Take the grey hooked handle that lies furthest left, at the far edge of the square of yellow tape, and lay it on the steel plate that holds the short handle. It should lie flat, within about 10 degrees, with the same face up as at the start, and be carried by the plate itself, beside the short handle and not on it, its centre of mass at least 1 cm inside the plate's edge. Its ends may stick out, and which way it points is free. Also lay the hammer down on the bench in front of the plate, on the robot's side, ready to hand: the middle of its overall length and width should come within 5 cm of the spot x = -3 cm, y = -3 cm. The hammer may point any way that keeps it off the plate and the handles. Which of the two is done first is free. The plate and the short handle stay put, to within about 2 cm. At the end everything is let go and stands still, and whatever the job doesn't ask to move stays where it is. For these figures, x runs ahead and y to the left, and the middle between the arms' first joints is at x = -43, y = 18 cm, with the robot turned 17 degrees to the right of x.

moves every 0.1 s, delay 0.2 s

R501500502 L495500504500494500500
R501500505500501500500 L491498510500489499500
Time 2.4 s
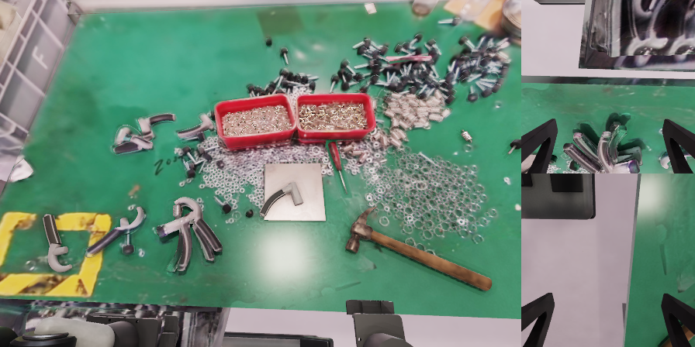C567 R536630229499600498503502600089e590543176 L449629235504600502400504503089e386573175

R505500510500502500500 L479497519499477499495e492471497
R507499514501503500500e497494504 L472498524499468498495e492463497
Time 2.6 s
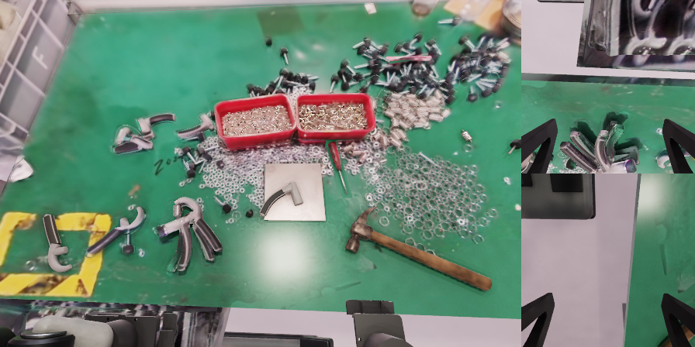C567 R536630229499600498503502600089e590543176 L449629235503600502400503501089e385573175

R509501515500504501495e496494505 L460498531499460500493
R508499519501503501495 L461497532499457499500
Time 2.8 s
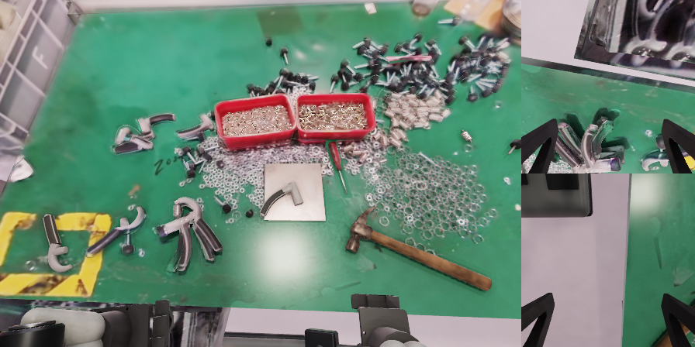C567 R539630231500600498506502600089e590542176 L445629239505600501402506481086e384568174

R509498524502503500495 L462500529497455499494
R508499521501503500500 L466500526497455498500
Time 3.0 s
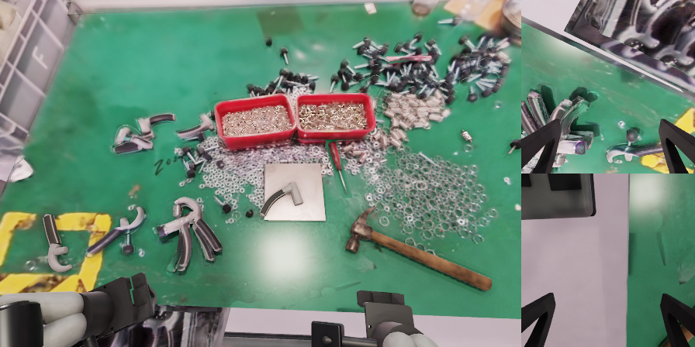C567 R541632233500600496509504600086e590542177 L437628246505600502412506454082e383562173

R507501518500504501500 L470499524497455497493e501496503
R507502518500504501500 L472500522497454496495e502502505
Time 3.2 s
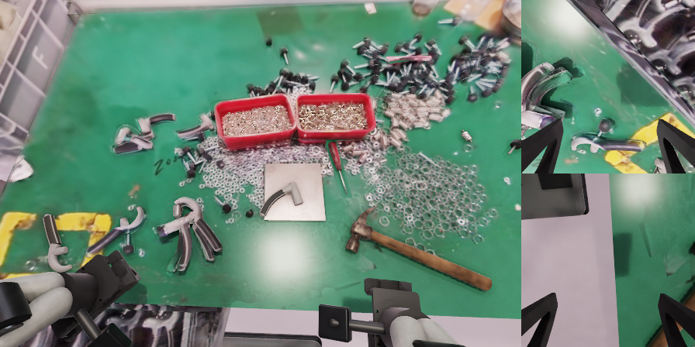C567 R543631237500600498511501599084e590542178 L432628250506600501425505434079e382560173

R508503518500504501494 L476499519497455495493
R507505516499503501494 L480498518498456493500
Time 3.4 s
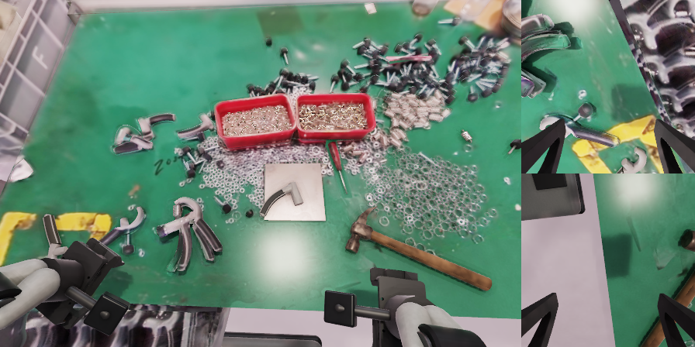C567 R546631241501600499514501599083e589542179 L425629255507600500451503413075e382560173

R507505517499503501494 L483500514499456491493
R507505518499504501500 L485501511499456490500
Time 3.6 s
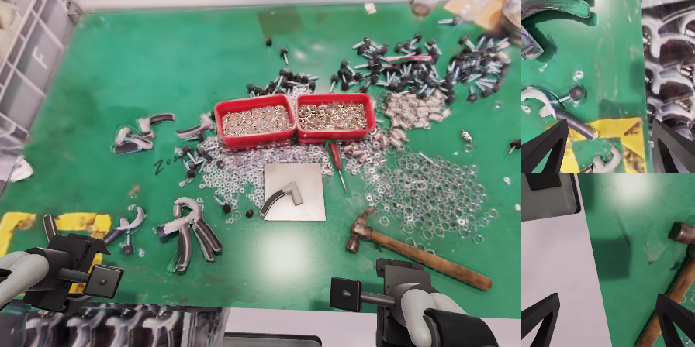C567 R549631246501600500518500598078e589543180 L418630258511599500490501401069e383563174

R507505518500504501500 L484501509502457490494
R507505517500503501500 L485505506503458489500
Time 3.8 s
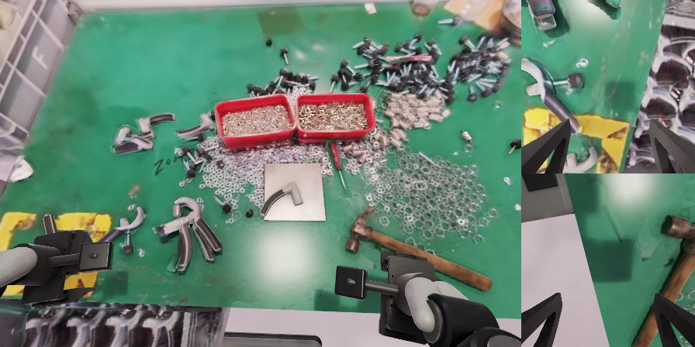C567 R551632248501600500520500598076e589544181 L416631260515599500514498401066e383565175

R507506517500503501500 L485509501504459490494e506534489
R507506517500504500500 L487512498505460489500e512547486
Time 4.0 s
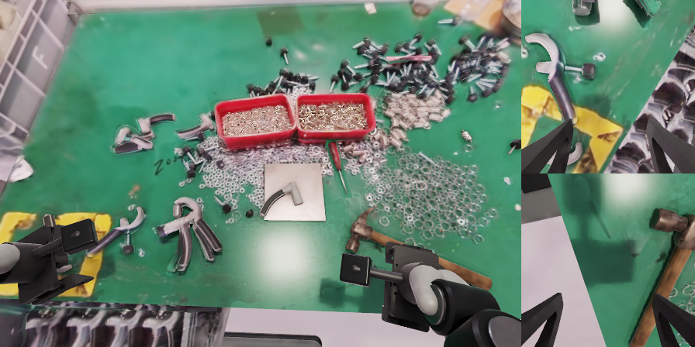C567 R554633253501600500524500597074e588546183 L412630263522597510550497413061e384570174

R506507517499504501500 L484511498507462491500
R506506518499503501500 L485512498509463492500
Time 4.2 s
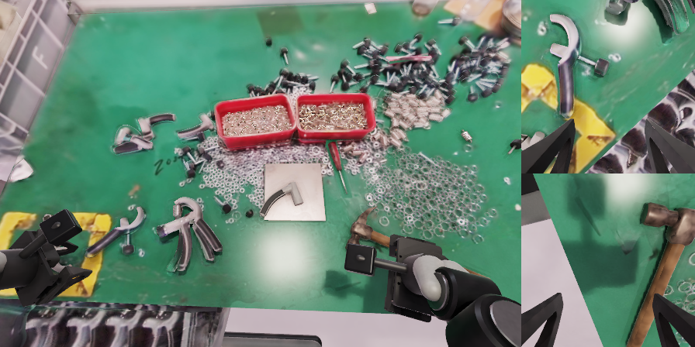C567 R556634256501600500527500596074e587547185 L408631263525595520573495431058e386577172

R508507518500503500500 L484513498510464494500
R507507518500503500500 L481513499511465495500
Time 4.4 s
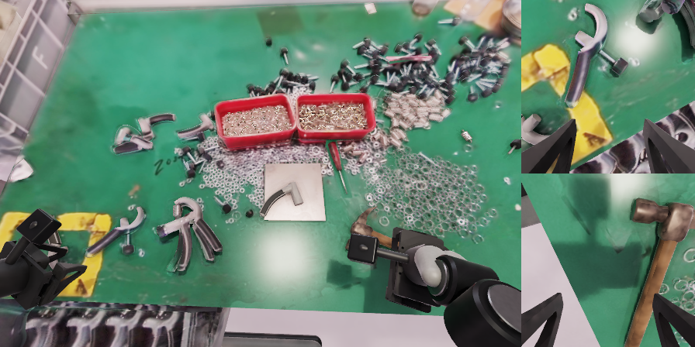C567 R557635258501600499530500595074e587549186 L405632263523593529585495447056e388585169

R506508517500503501500 L477511501511466498500
R507508518500504501500 L474511502511467500500
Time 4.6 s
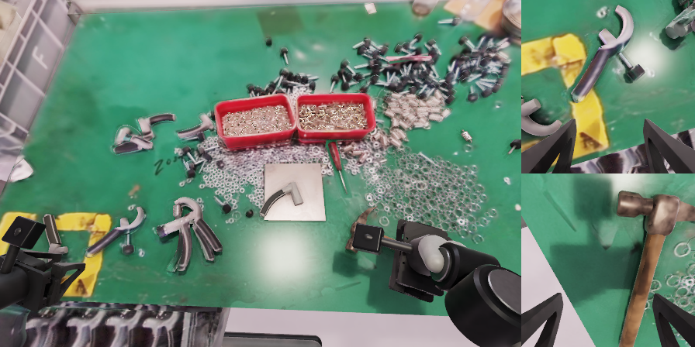C567 R561636263501600500533500594074e586551188 L400636263517588544597494476056e398602166

R507508517500504501500 L472510503511468502500
R506509517500503501500 L469510503510468504500
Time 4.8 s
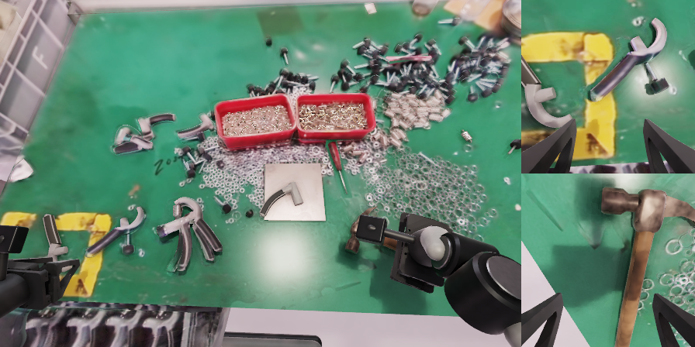C567 R563638266501600500536500593074e585552190 L395638263505585553600495498056e410612166

R504508515500503501500 L471510505509471505500
R503507514500503501500 L472510504507473505500
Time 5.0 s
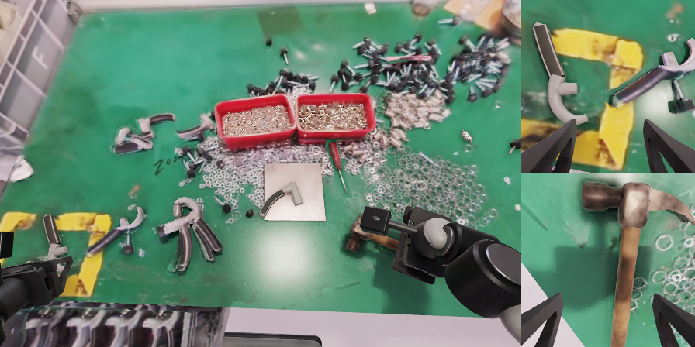C567 R566639270502600500540499592074e583554192 L388640264490581558598497520056e422619168

R501506510 L479503505506481504500
R500504507 L487500505504487502500
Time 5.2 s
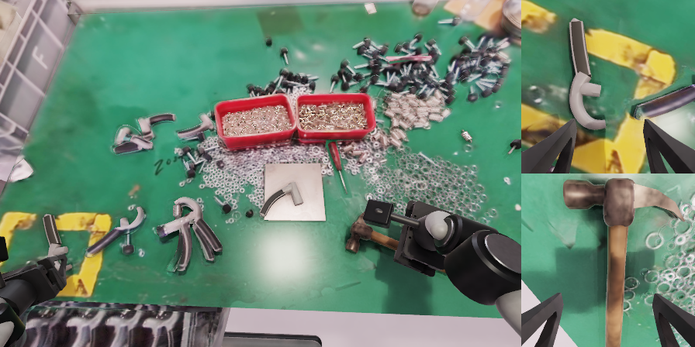C567 R568641273502600500542499591074e582556194 L382644264476577559592499539056e433622171

R497502503 L492498503502493501500
R497501502 L496497502501497501500e500499502
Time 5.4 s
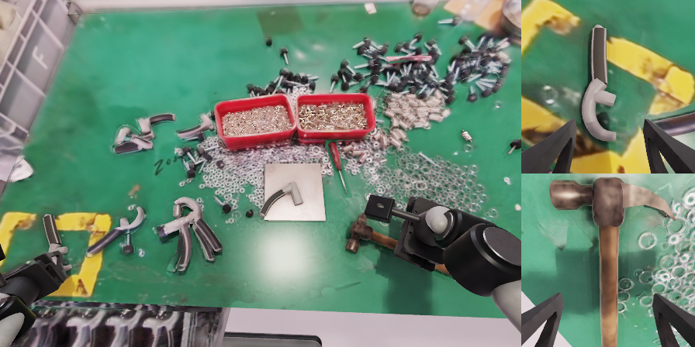C567 R569642274501600500543499590074e581557195 L379645265467574558587499550056e440623174

R497501501 L497496501e496500499
R497500501 L497497500
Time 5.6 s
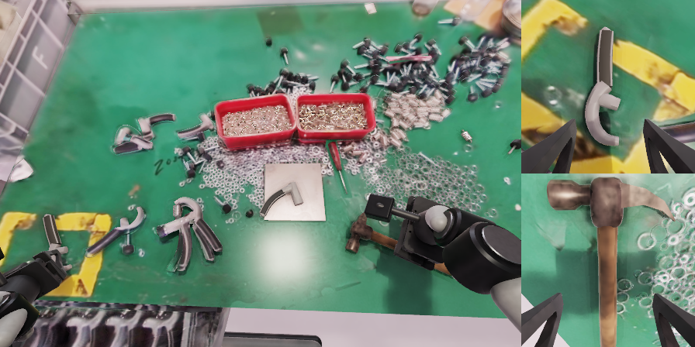C567 R569642275501600500543499590074e581557195 L378645265465574557585499553056e441622176

R497500501 L496497500
R497500501 L497496500
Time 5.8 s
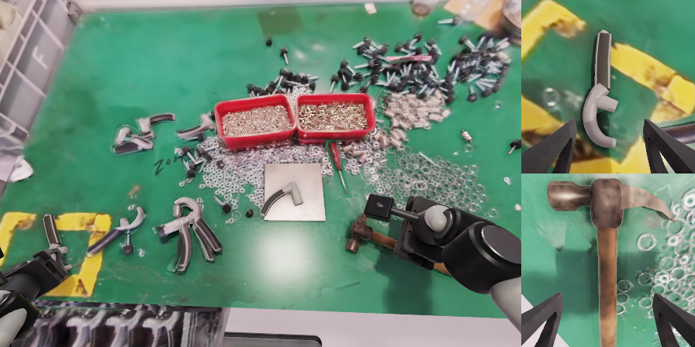C567 R569642275501600500543499590074e581557195 L379645266465573558585498553056e441622176

L497498499
L498499499
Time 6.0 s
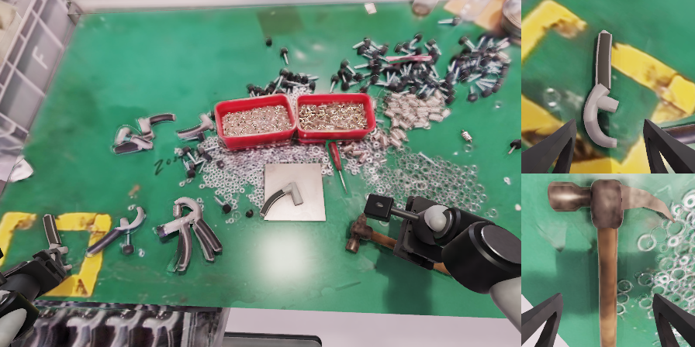C567 R568642275501600500543499590074e581557195 L379645266465573558585499553056e441622176

L498499500
hold
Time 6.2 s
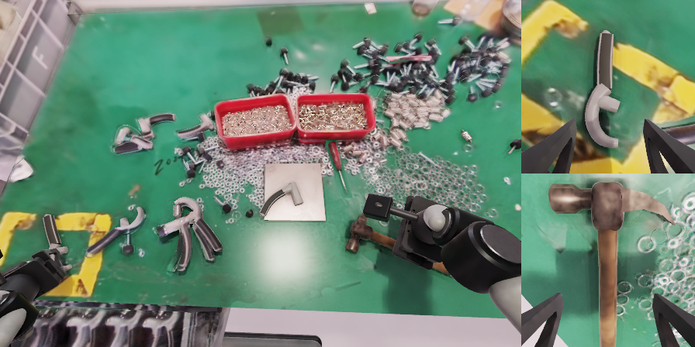C567 R568642275501600500543499591074e581558195 L378645265464573558585499553056e441622175

hold
hold
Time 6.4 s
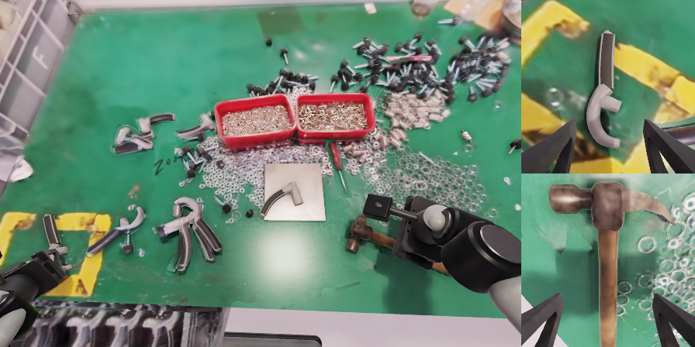C567 R568642275501600500542500591074e581558195 L378645265464573558585499553056e441622176

hold
R506507498500501500486 L495503507500501500492
R511514495500500500486 L490506514500501500492
R515522492499500499493 L486508519500501500495
R516526493 L485509522
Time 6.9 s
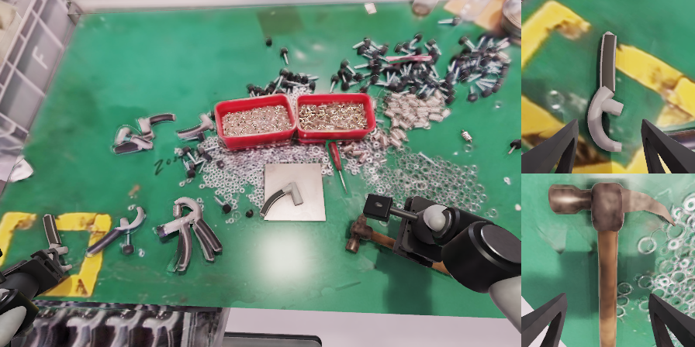C567 R568643275500600500542500591063e581558195 L376646267464574557585500553051e440622177

R517526495 L485511523501502500500
R511526496 L486513522
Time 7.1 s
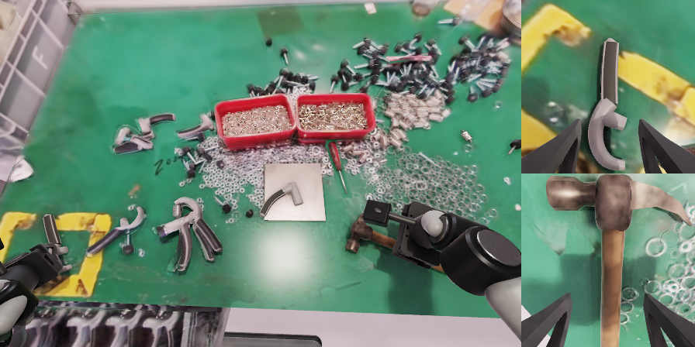C567 R570648273500600499541501591059e581560195 L373648270464574557585500553048e437620179

R507522497 L487515519
R505517499 L488516518
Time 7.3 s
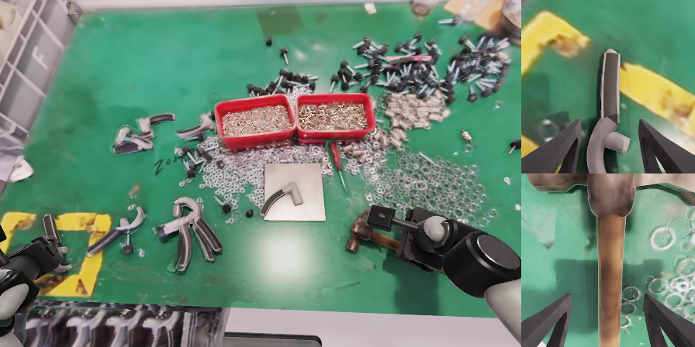C567 R573653272500600499542501591059e581563194 L370651275464573558585500552048e435618183

R500511501 L492513514
R500508502 L495510510
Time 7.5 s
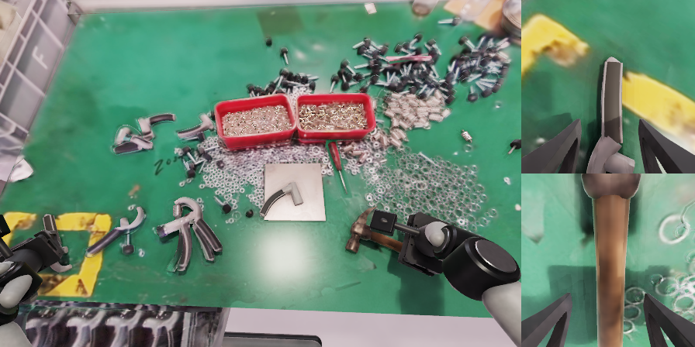C567 R576657271501600498543501590059e581565194 L368655278464573558585500552048e434616186

R501506502 L497508507
R501506502 L498506505
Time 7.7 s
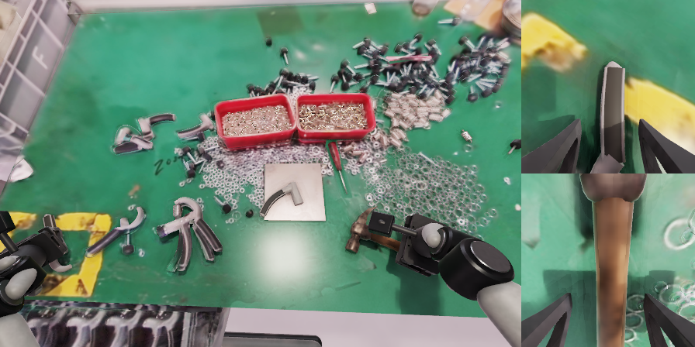C567 R575659271501600498542501591059e581566194 L366658281465574558585500552048e433615188

R501503502502500500460 L499505503
R501501502502500500460 L499504503
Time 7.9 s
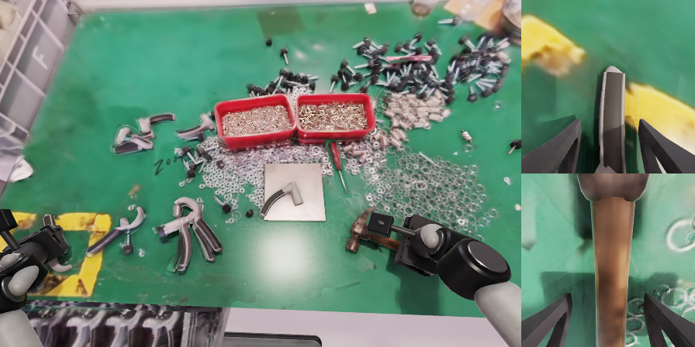C567 R576660270501600498543501591059e581567194 L366659282465573558585500552048e432614189

R501499501501500500460 L500502502500501500460
R500499501500500500474 L500500501500501500460
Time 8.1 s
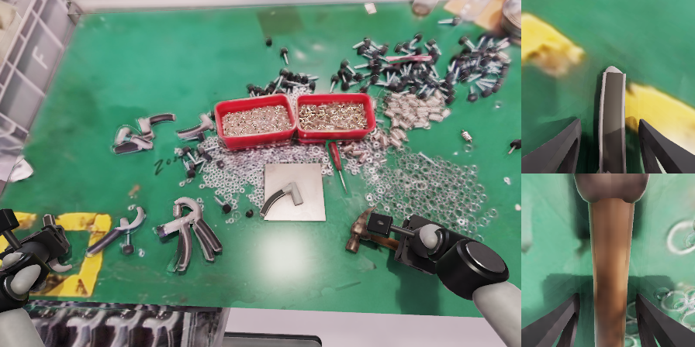C567 R576661271501600499542501591036e580567194 L365661282465573558585500552048e432613189

R500499501500500500474 L501500501500501500466
R499499501501500500475 L502501501500501500479
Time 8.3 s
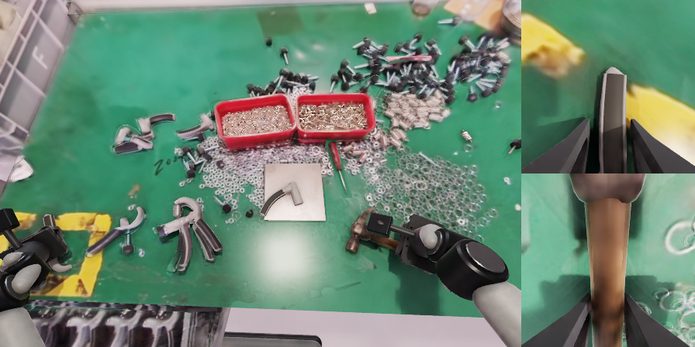C567 R576661271501600499542500591026e580568194 L365661283465573558585500552028e432613190

L502501501500501500479
L502501501500501500479
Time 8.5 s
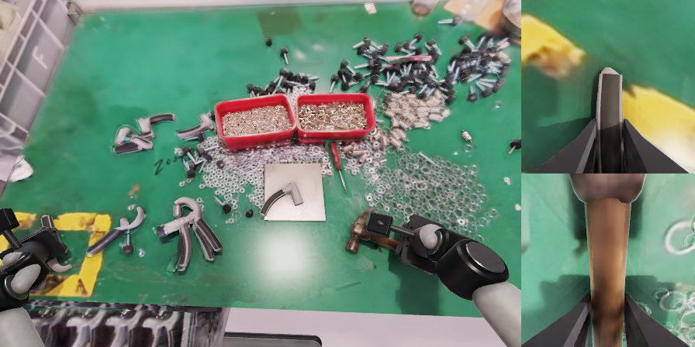C567 R576661271501600499542500591026e580568194 L365661283464573558585500552022e432613190

hold
hold
